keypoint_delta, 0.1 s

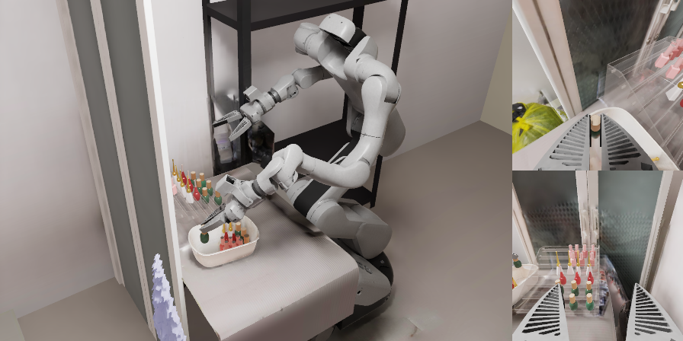R -131 1049 1809, -79 35 -51, -53 2 85, 119. L -168 1119 1310, -72 69 7, 9 0 100, 16. Camera 1272, 0 56 83, 100 0 0

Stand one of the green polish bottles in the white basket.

L500506500498499485501499516
